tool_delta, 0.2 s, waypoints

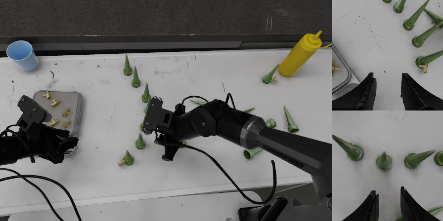R 39 618 230, -41 90 14, 24 -4 97, 25. L -191 600 211, 59 71 39, 74 -28 -61, 29. Camera 718, 8 89 44, 100 -9 0

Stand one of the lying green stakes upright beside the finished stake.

R472538502501485503501 L496472495507496509496
